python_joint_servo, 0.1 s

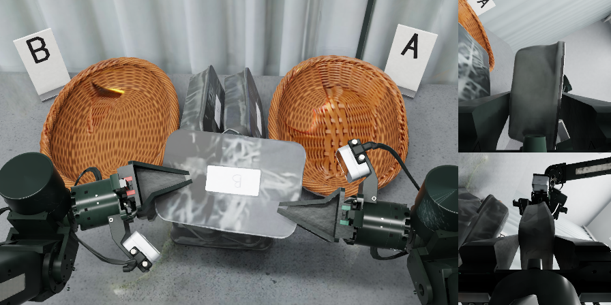R joints 6 91 38 53 -73 60, 314 -41 208, 17 99 -1, -48 9 87, 46. L joints -1 94 41 55 73 113, 351 81 217, 27 -96 3, -43 -9 90, 50. Camera -1 1 699, 64 5 -77, 4 -100 -3
right.servo_j([0.108, 1.591, 0.664, 0.928, -1.275, 1.054])
right.gripper.move(0.046)
left.servo_j([-0.016, 1.640, 0.718, 0.966, 1.282, 1.979])
left.gripper.move(0.050)

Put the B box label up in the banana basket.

right.servo_j([0.107, 1.591, 0.664, 0.928, -1.274, 1.056])
right.gripper.move(0.000)
left.servo_j([-0.020, 1.641, 0.714, 0.968, 1.271, 1.981])
left.gripper.move(0.009)
